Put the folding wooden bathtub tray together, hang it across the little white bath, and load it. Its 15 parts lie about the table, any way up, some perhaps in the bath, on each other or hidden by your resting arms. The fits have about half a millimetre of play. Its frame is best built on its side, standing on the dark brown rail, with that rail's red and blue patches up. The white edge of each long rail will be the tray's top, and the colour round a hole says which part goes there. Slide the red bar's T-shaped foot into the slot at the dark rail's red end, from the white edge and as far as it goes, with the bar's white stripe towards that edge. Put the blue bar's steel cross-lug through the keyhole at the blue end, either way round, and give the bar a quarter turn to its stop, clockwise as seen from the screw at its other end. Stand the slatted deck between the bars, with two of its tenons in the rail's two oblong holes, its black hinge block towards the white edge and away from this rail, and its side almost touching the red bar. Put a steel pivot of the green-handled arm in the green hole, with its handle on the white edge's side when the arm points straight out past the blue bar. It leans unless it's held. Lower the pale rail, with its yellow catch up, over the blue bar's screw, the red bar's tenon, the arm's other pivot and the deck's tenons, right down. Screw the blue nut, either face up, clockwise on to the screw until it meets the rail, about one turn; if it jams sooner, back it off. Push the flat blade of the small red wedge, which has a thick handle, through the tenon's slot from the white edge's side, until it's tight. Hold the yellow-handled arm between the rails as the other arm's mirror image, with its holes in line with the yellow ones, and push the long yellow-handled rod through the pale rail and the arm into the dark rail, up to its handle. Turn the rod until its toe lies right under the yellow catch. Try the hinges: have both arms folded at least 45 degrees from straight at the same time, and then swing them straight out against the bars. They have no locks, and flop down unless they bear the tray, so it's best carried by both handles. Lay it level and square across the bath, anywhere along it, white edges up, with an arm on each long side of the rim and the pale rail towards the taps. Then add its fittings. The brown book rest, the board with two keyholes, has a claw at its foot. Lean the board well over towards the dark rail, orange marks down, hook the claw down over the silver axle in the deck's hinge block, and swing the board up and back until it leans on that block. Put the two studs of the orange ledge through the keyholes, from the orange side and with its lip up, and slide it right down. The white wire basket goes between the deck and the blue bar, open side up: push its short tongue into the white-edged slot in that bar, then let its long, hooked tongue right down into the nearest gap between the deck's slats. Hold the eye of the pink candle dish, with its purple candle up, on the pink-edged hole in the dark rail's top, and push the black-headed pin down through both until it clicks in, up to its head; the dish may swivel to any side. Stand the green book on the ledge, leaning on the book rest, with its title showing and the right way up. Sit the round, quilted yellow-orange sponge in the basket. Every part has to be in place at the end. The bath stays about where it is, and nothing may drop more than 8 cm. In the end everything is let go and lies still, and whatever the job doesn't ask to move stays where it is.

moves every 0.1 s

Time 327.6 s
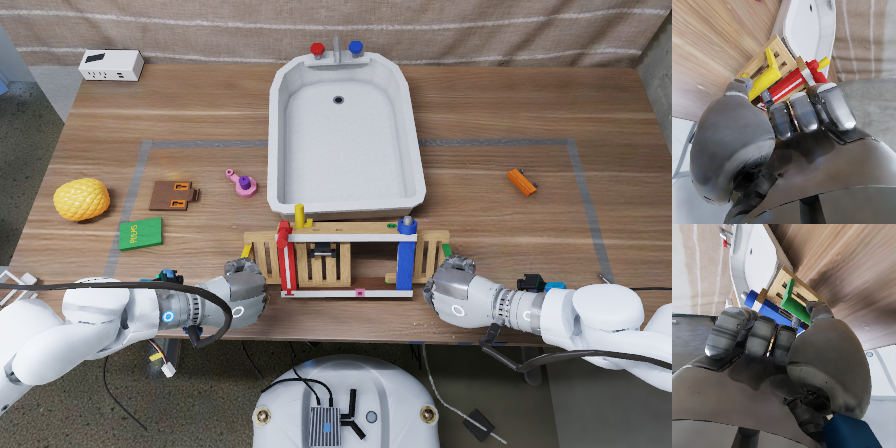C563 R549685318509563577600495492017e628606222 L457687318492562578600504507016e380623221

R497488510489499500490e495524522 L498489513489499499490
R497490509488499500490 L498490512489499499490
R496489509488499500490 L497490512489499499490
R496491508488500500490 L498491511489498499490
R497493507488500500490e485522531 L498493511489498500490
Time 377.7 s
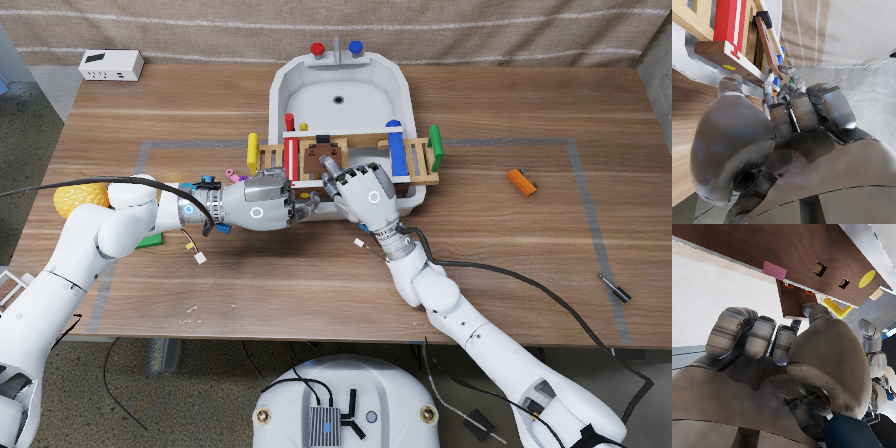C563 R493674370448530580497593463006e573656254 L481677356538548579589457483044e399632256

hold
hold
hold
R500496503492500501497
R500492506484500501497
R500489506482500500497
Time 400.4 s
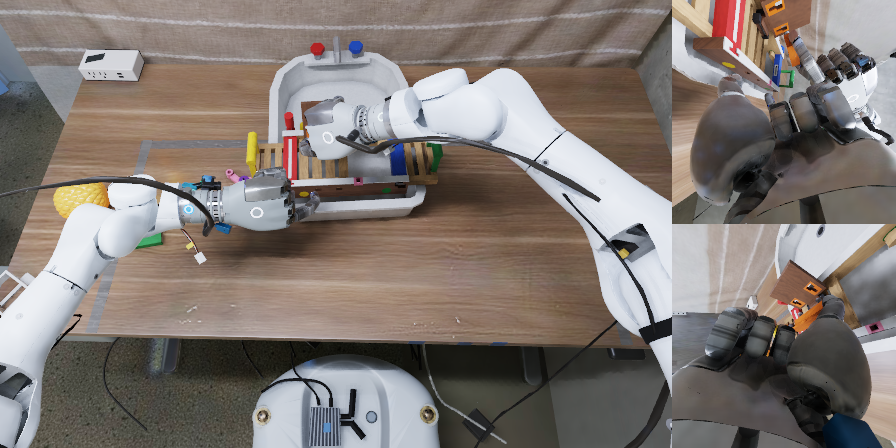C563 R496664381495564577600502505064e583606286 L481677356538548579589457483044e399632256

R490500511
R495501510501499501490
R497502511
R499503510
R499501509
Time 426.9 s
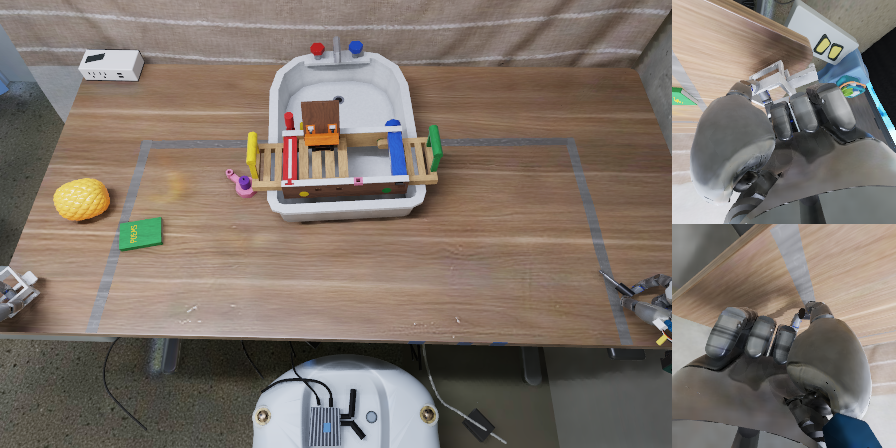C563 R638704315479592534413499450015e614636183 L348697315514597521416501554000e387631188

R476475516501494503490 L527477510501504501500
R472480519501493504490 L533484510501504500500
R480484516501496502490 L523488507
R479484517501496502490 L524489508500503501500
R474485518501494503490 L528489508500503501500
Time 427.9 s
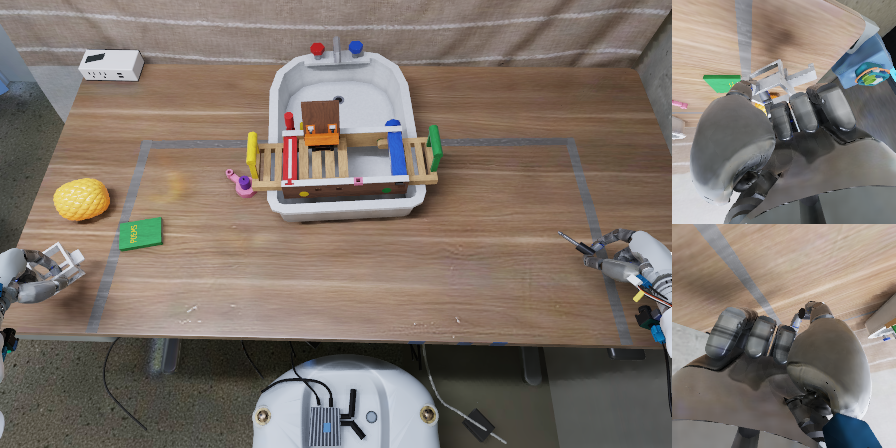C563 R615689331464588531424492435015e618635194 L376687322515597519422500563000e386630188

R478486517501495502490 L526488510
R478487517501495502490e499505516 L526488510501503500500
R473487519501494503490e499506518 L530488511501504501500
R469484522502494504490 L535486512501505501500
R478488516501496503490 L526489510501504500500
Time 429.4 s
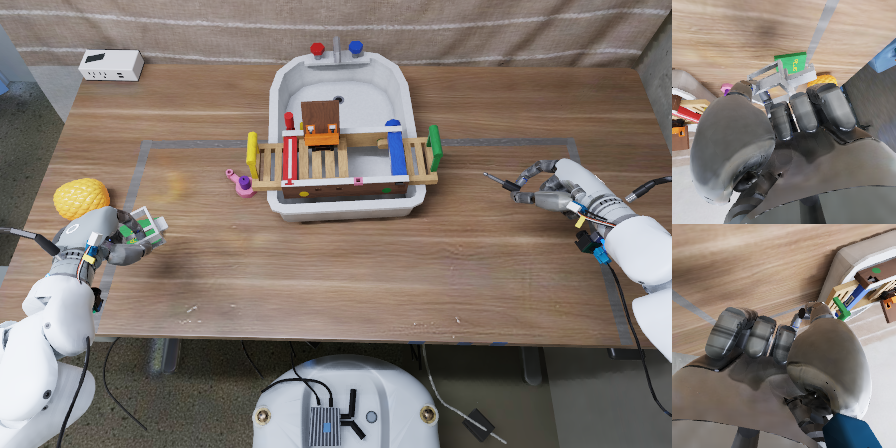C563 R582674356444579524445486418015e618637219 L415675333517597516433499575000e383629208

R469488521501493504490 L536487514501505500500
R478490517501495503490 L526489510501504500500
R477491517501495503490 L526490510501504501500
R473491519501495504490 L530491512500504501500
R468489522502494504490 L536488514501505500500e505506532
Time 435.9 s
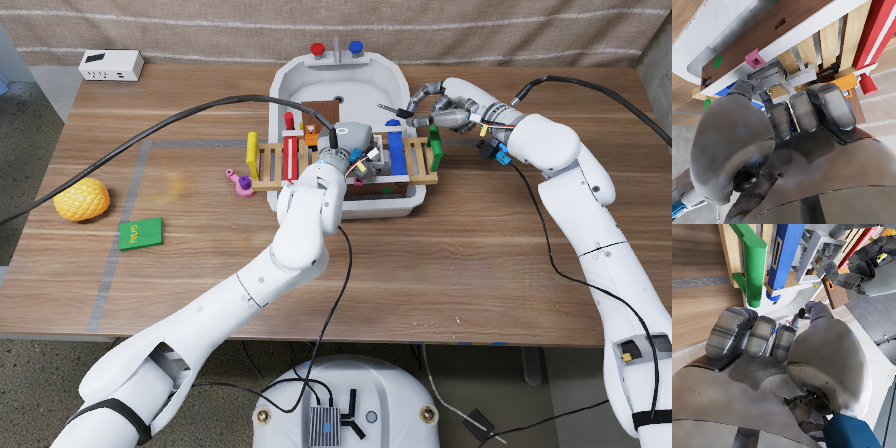C563 R534663390423563504481484403014e594638263 L516681376518597515483489598000e435646267

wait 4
L501500500
hold
L501500500
L501501500
L501501500
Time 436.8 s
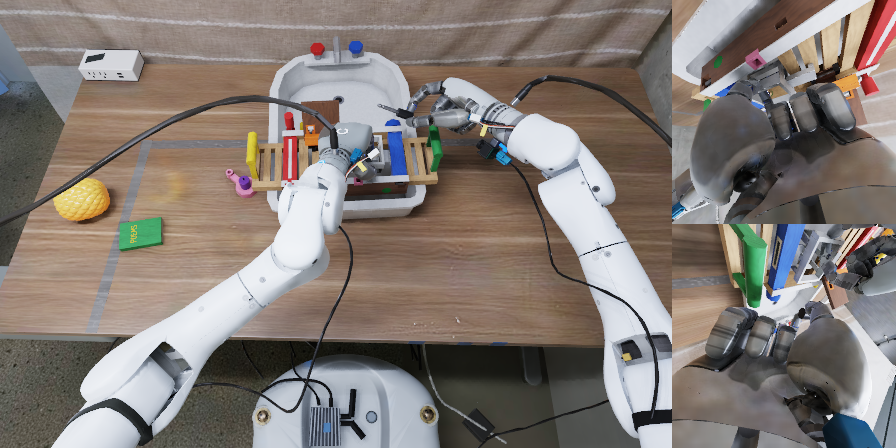C563 R534663390423563504481484403014e594638263 L517682376519597514483489598000e436646267

L501500500
L501500500
L501500501
L501500500
hold
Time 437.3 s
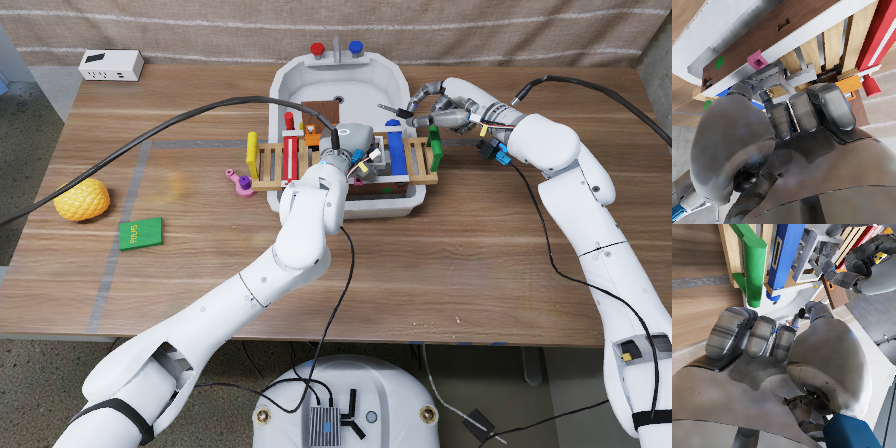C563 R534663390423563504481484403014e594638263 L517682376519597514483489598000e436646267

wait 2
L501499500
L502499500
L502499500
L501499501
L501499501
L501500501
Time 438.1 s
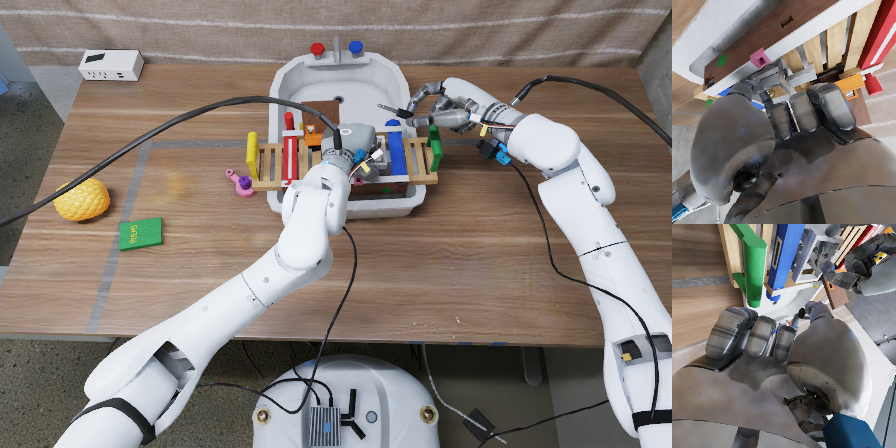C563 R534663390423563504481484403014e594638263 L518682376519597514483489598000e437646268

hold
hold
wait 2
L501500501
L503500501
L503500500
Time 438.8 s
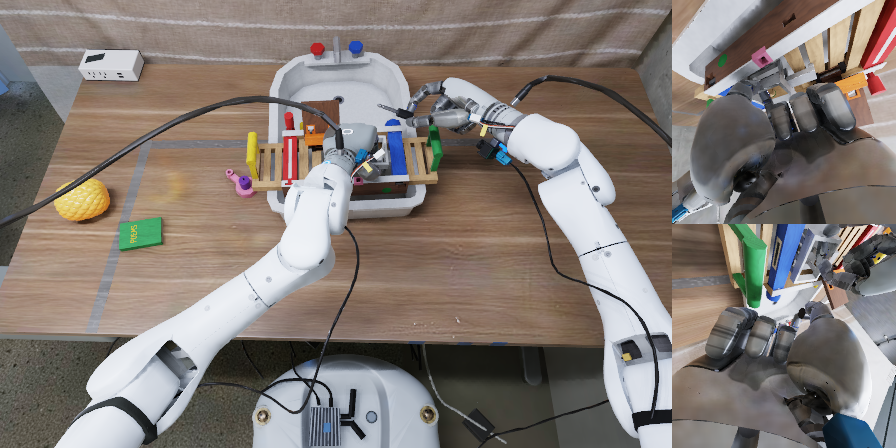C563 R534663390423563504481484403014e594638263 L519682376519597514483489598000e438646268

L503500500
hold
hold
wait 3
L500501501
hold
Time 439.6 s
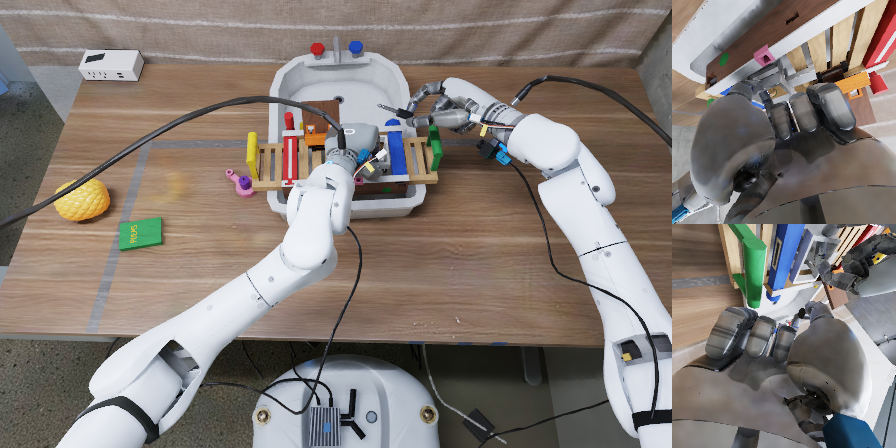C563 R534663390423563504481484403014e594638263 L519682376518597515483489598000e438646268

L499501500500500499500
L499502500500500498500
L498502500
L499502499500500498500
L499502499
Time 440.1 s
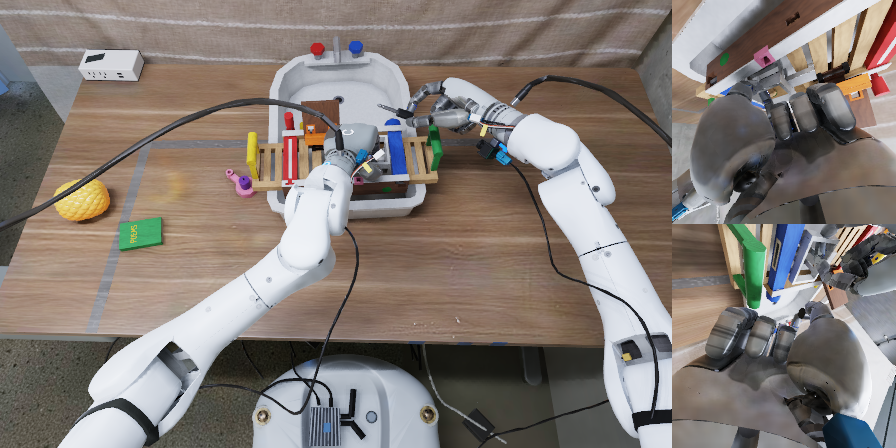C563 R534663390423563504481484403014e594638263 L520682376521597515482489598000e438646267

L499502499500500498500
L499502499
L499502499500500498500
L499502499
L499502499500500498500
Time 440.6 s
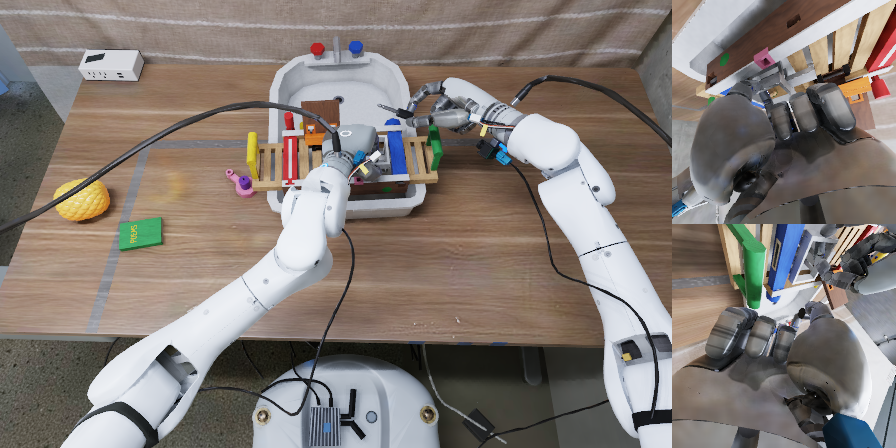C563 R534663390423563504481484403014e594638263 L519683376523596515482489598000e437647266

L499502499
L499502499
L499502499
L499501499
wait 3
L499501499499500499515
L499501500499500500515
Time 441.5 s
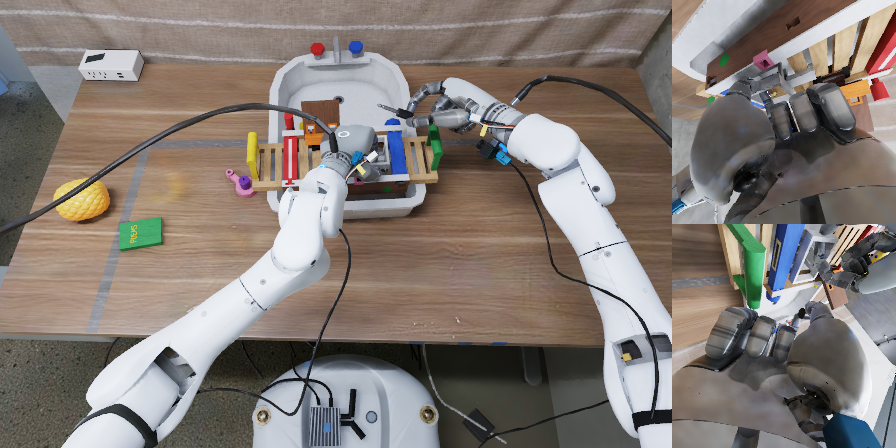C563 R534663390423563504481484403014e594638263 L519683376525596515482489598003e437647266

L500501500500500500512
L502502498
L503502498
L503502498
L502502498
L501492497
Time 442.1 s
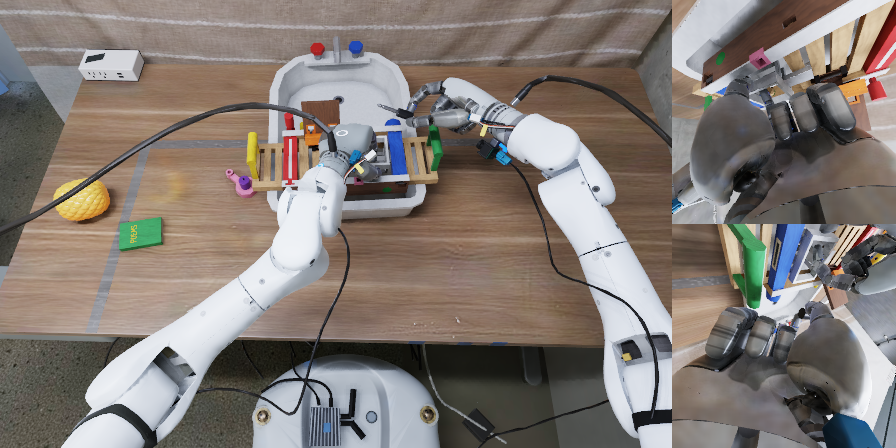C563 R534663390423563504481484403014e594638263 L518682377525596515481489598013e436647266

L500483496
L495473496
L490468496
L479477493502497499500
L471488489502496498500
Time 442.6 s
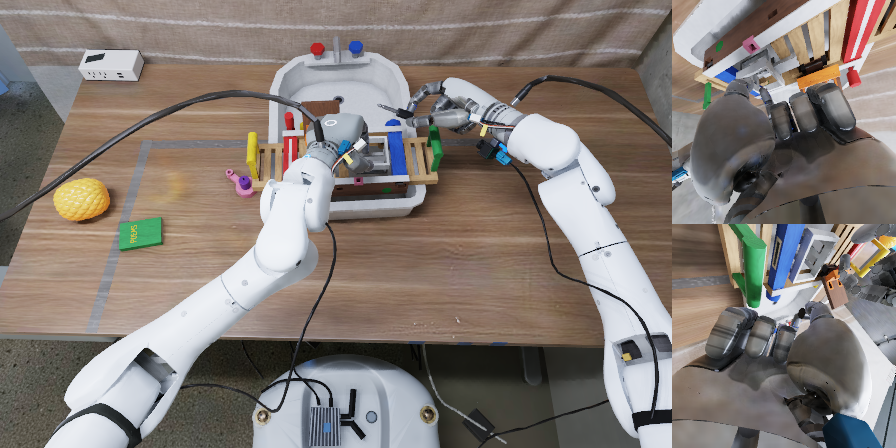C563 R534663390423563504481484403014e594638263 L512672374525595517480489597013e430646265

L466499485501496497500
L477501488500498498500
L478501489501497498507
L473500487501496497507
L465503485500495497500
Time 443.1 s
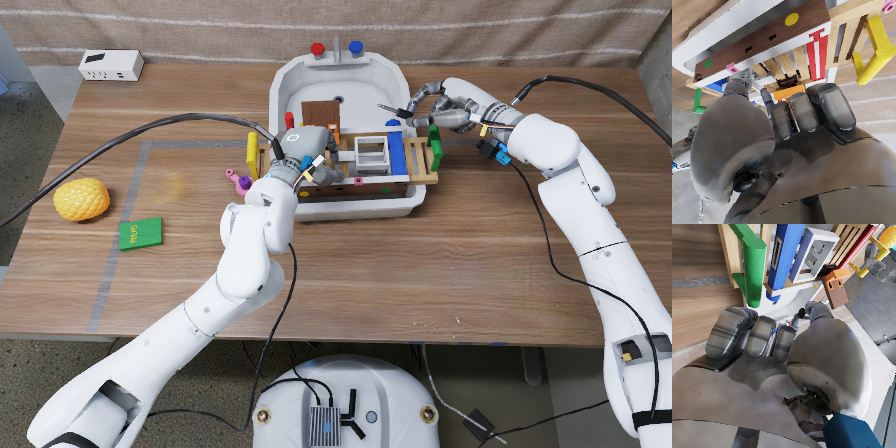C563 R534663390423563504481484403014e594638263 L497672368528594519473489596019e420650256

L475502489500497498500
L476501490501497498505
L471502489501496497505
L465504487501495497500
L475503490501497497500
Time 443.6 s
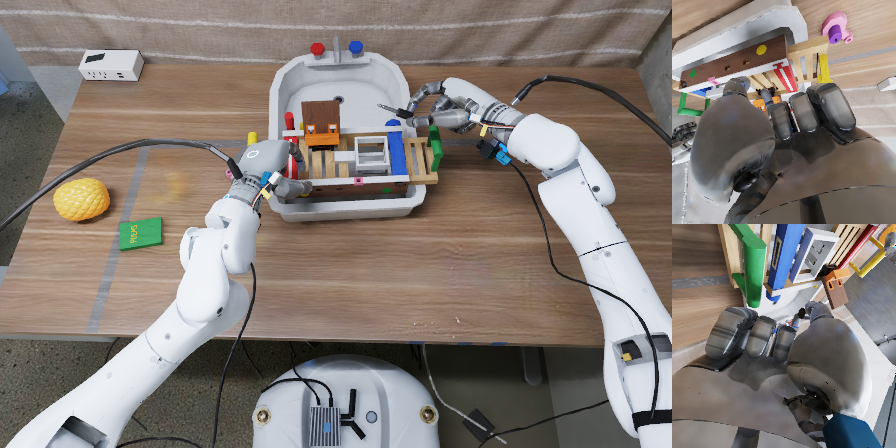C563 R534663390423563504481484403014e594638263 L483674364531593522466489593023e411652245

L475503490501496497505
L470504490501495497505
L464506489501494497500
L474505492500496497500
L474506493500495497506
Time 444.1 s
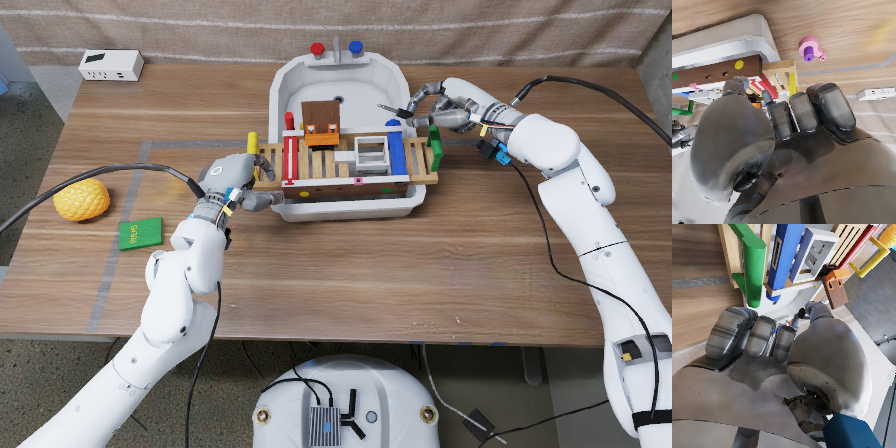C563 R534663390423563504481484403014e594638263 L469676360534591526458490590028e406653235

L469507494502494496506
L463510493502493496500
L473509494500495497500
L474512498500493496507
L470515502502491494507
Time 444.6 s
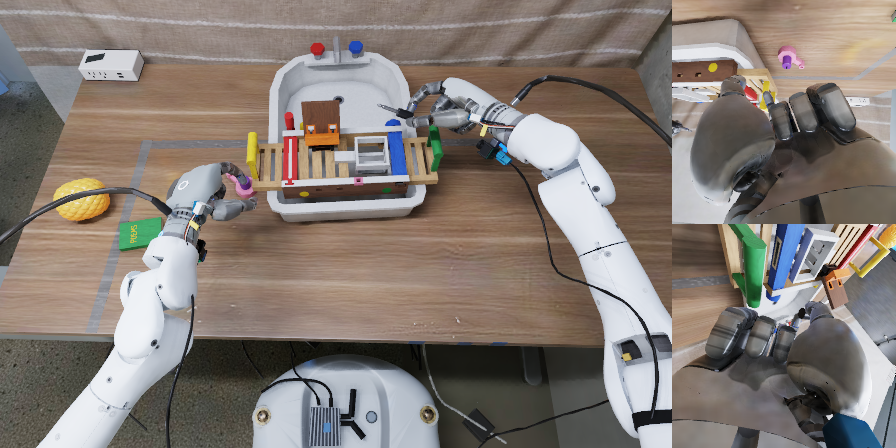C563 R534663390423563504481484403014e594638263 L455679359537587532448491585036e405654225

L465521502501490494500
L475516500500493496500
L482518508501492495507
L485523516502490493507
L485528518501490493500
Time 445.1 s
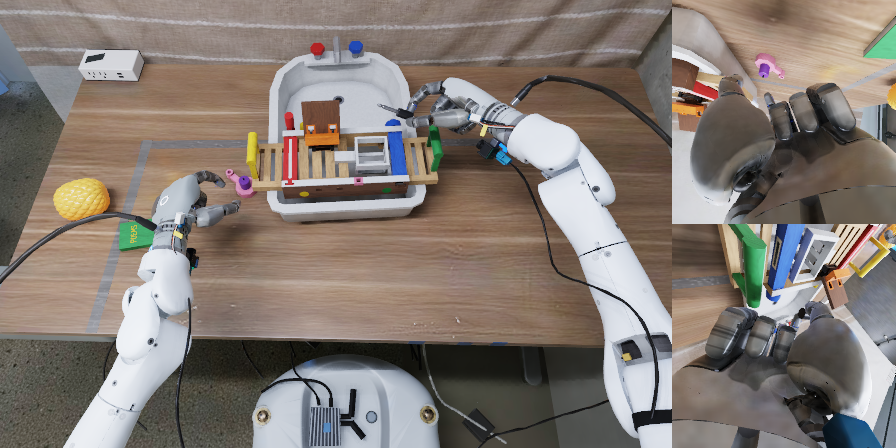C563 R534663390423563504481484403014e594638263 L444689364540583540435495576043e411659222

L491516512501494496500
L496512513501495497500
L500511515501495497500
L502513515501496496500
L503510512501497497500
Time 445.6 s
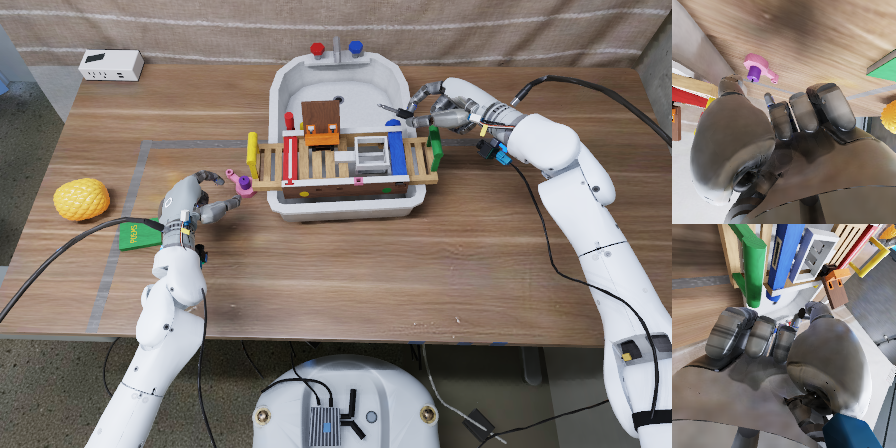C563 R534663390423563504481484403014e594638263 L442696370541580545428498569043e418662225

L501509510500497498500
L502506509500498498500
L502505508501498499500
L502504507501498499500
L503505506500498498500
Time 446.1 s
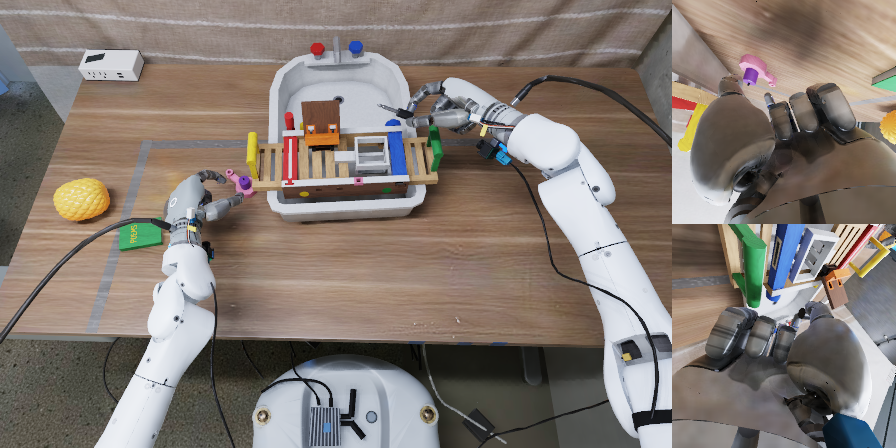C563 R534663390423563504481484403014e594638263 L442699373541578547425500566043e421663228

L502504507
L502503505
L501501503
L502500502
L502499501
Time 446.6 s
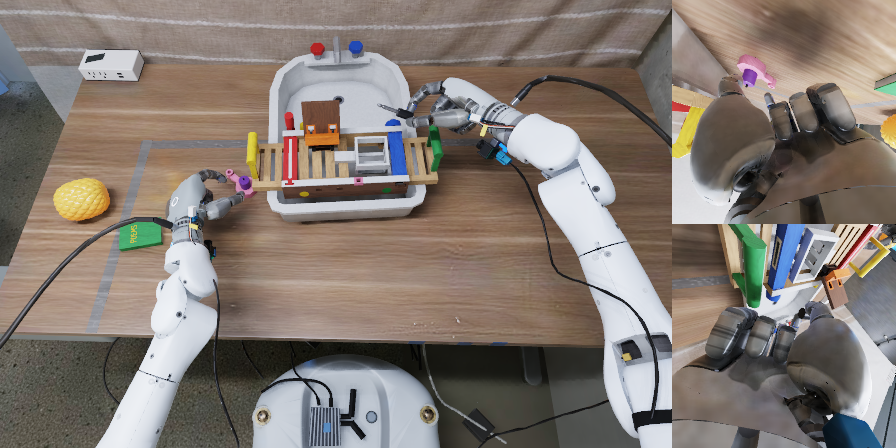C563 R534663390423563504481484403014e594638263 L442700375541578547424501565043e423663230

L502499501
L502499501
L502499501
L502499501
L502499501
L502499501
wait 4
L503507507
L505511512501500500500
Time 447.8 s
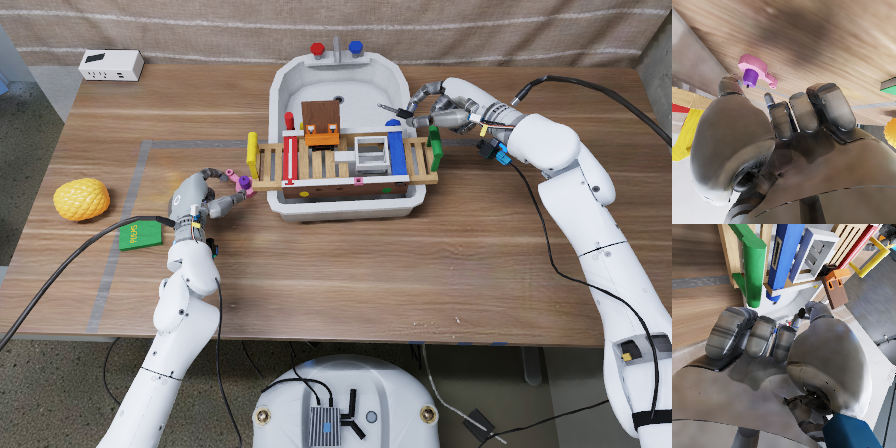C563 R534663390423563504481484403014e594638263 L443701376541578547424500566043e423663231

L506511511
L505508509
L505505509
L505504508
L503503506
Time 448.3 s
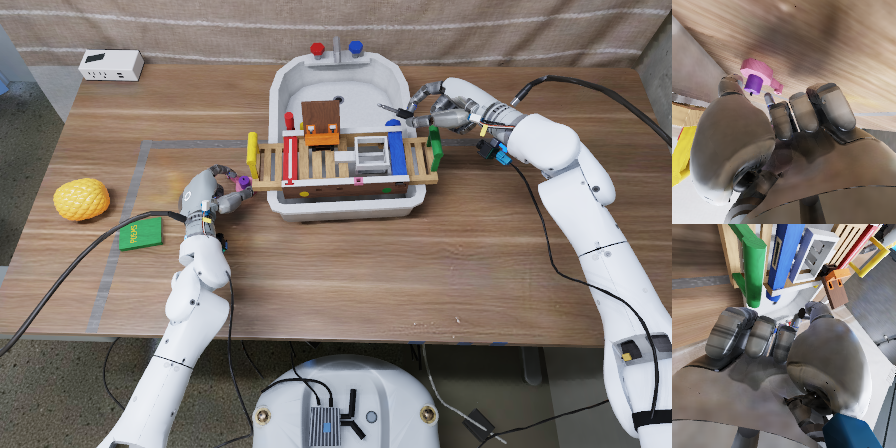C563 R534663390423563504481484403014e594638263 L446705381542577548425500566043e427663236

L503502505
L504502505
L505502506
L504502505
L502500503
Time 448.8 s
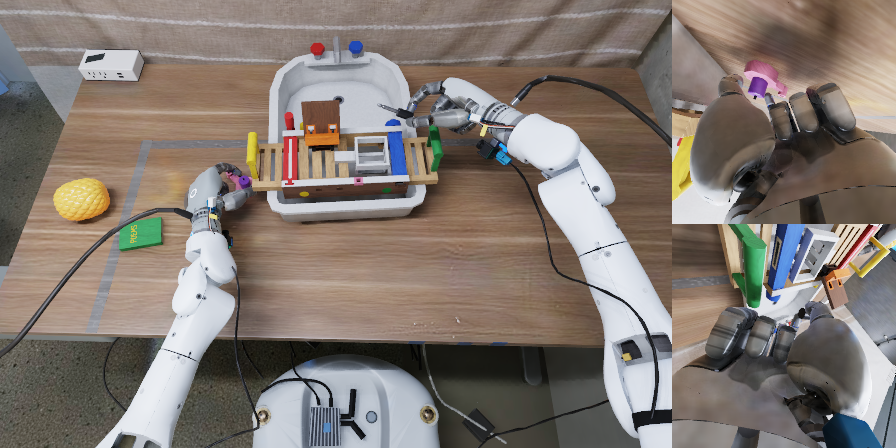C563 R534663390423563504481484403014e594638263 L448706383542577547425501566043e428662238

hold
hold
hold
L499500500500500500460
L499500500500500500460
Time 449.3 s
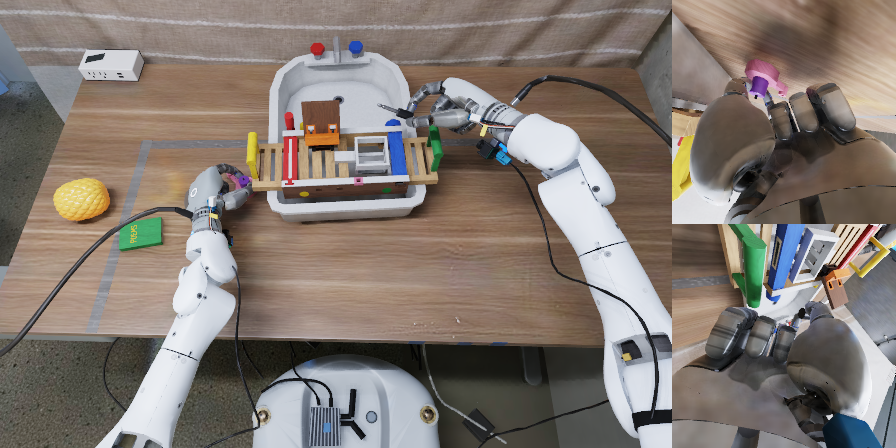C563 R534663390423563504481484403014e594638263 L448706383542577548425500566019e428662238

L499501500500500500484
L499501500500500500484
L499500500500500500484
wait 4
L496497495500508500490
L492494491500516500490
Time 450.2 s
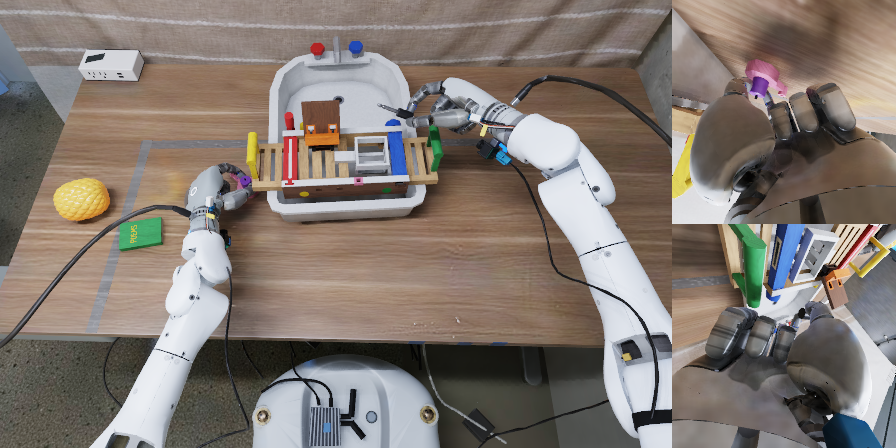C563 R534663390423563504481484403014e594638263 L449705382546577544430501572019e425661238

L484496488500518501490
L485499488500517501490
L486503487500517501490
L486503489500517501490
L489500495500510501490
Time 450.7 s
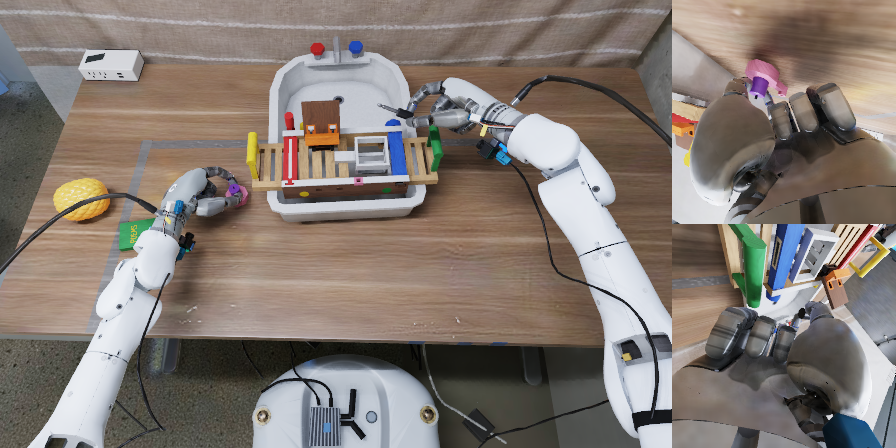C563 R534663390423563504481484403014e594638263 L443704376557577528455500589019e411655238

L490499497500508501490
L496500494500511500490
L491501494499510501490
L493501497500507501490
L495502498500506500490
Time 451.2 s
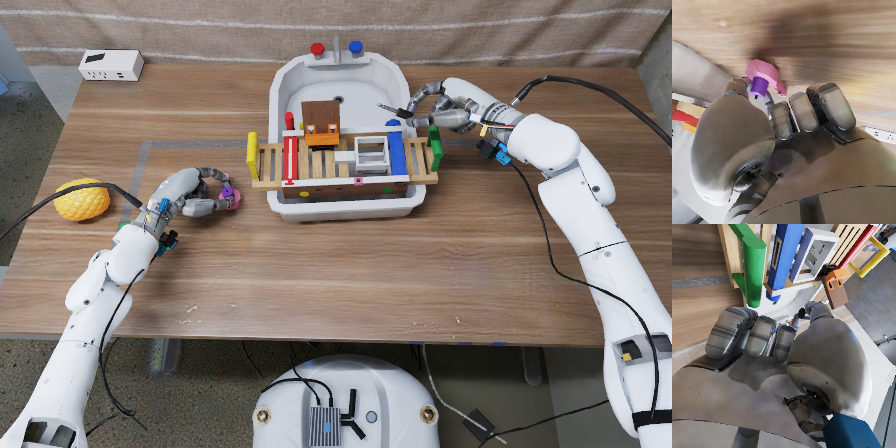C563 R534663390423563504481484403014e594638263 L441704374560578519470500595019e408650243

L496504496500507500490
L495504497500506501490
L496502499500503501528
L498501500499501500528
L500501500500501500521
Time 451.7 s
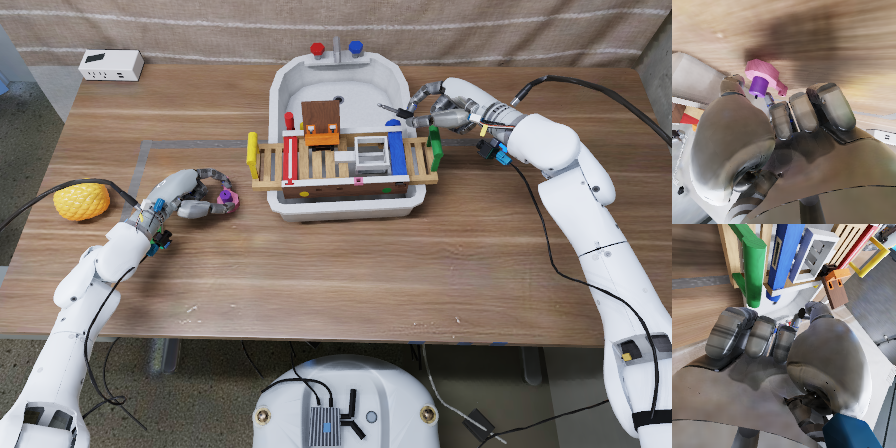C563 R534663390423563504481484403014e594638263 L439706373561578515476500597039e408648248

hold
hold
hold
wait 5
L499500500499492500500
L499500501499484500500
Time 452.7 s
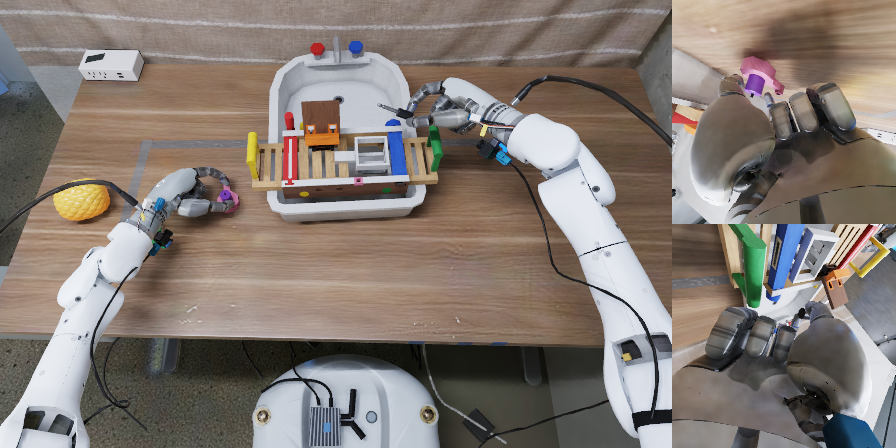C563 R534663390423563504481484403014e594638263 L438705374559578520469500595042e408650245

L503500496499481500500
L504501494499481499500
L505500495500482499500
L504500496500481499500
L504499497500481499500
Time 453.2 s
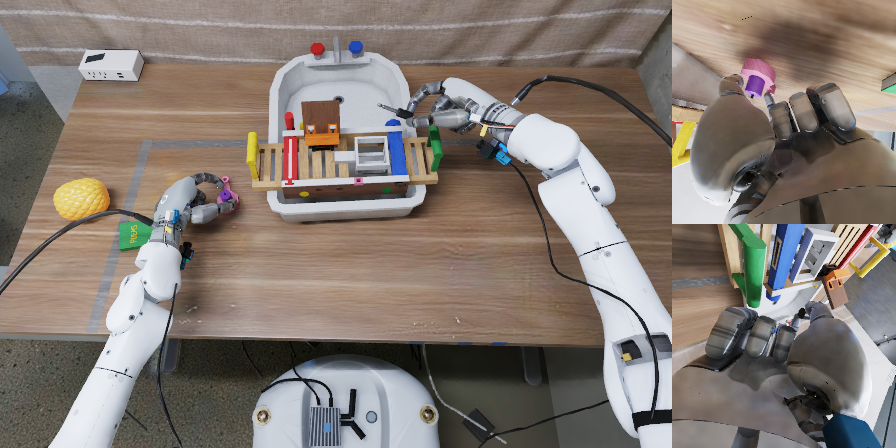C563 R534663390423563504481484403014e594638263 L438706374550579536441500580042e412658231

L504499497500481499500
L504499498500481499500
L505500498500481499500
L506501498500482499500
L505501499499481499500
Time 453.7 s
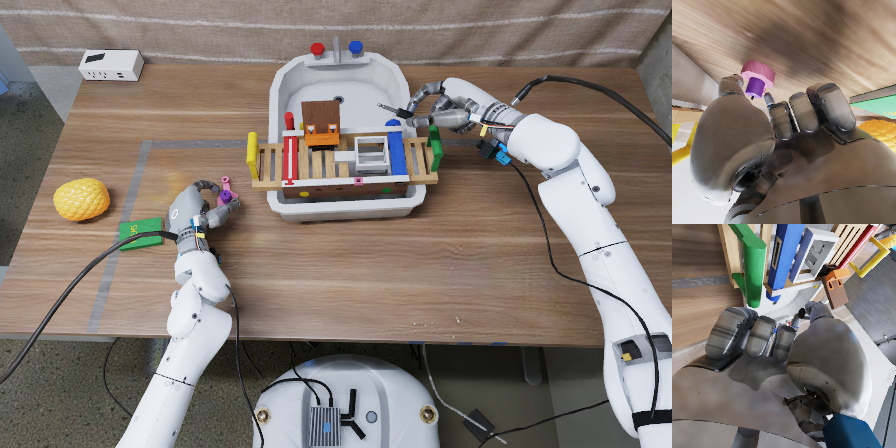C563 R534663390423563504481484403014e594638263 L438706373532579552415500552042e429665230

L504499500499481499500
L505498501500481499500
L503500501500489499500
L503501501500497499500
L497501500
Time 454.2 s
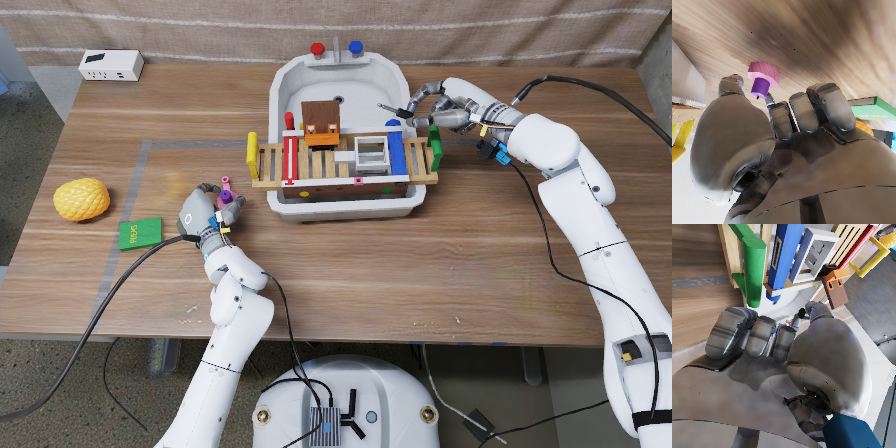C563 R534663390423563504481484403014e594638263 L439706373522578558406501534042e442666234

L498501499
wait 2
L498500499
L498500499
L498500499500500500460
L498501499499500500460
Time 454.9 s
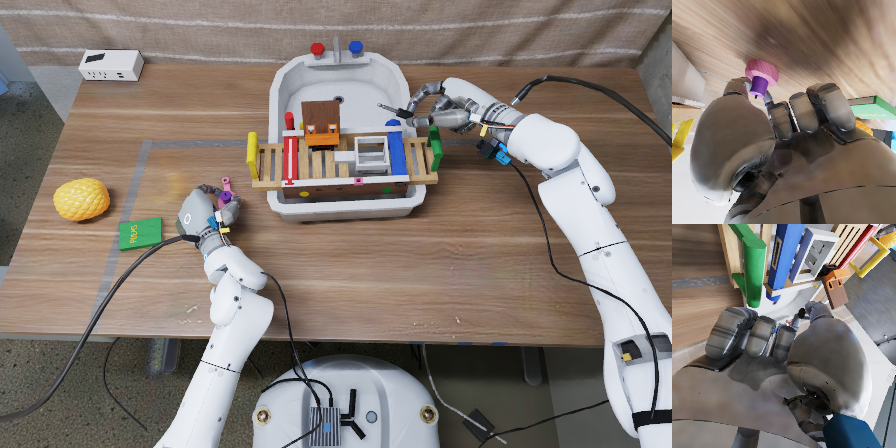C563 R534663390423563504481484403014e594638263 L439705373522578558406501534019e442666234

L499501499499500500483
L499501499500500500483
L499502499500500500483
hold
L499502498
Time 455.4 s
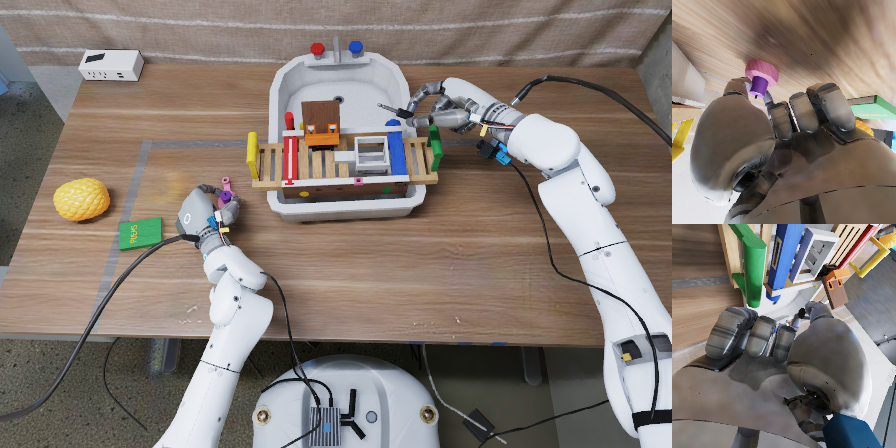C563 R534663390423563504481484403014e594638263 L439705373522578558406501534020e442666234

L499501499
L499501499
L499501499
hold
L499501499
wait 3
R498499496504497495490 L500486498
R496499493507494490490 L500471497500501500490
R497499494506494491490 L501471499
R497499494505495492490 L502469500501505500490
R498499494506495492490 L502467498500507500490
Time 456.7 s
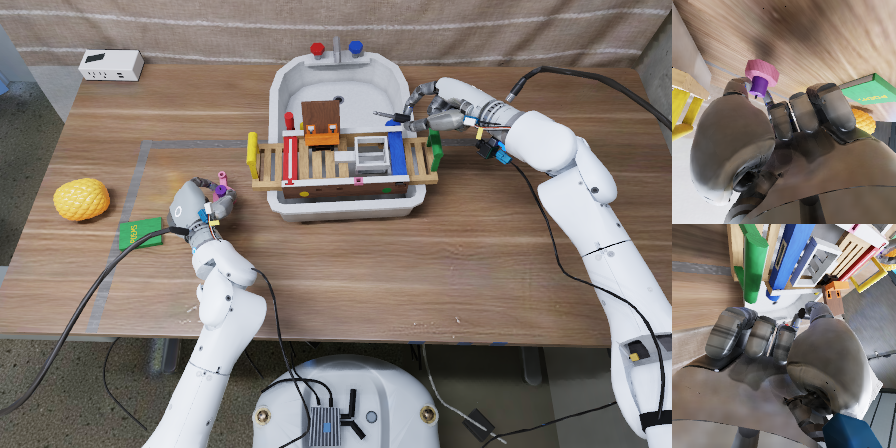C563 R533663388432573504488495401014e596637263 L438695372525579556408502538020e437666233

R496498493507494491490 L498458499501508501490
R498499496505496494490 L501472500501506500490
R498498496504496494490 L501471501502506501490
R499499495506495492490 L503466500501508500490
R497498494507494491490 L502458499502509501490
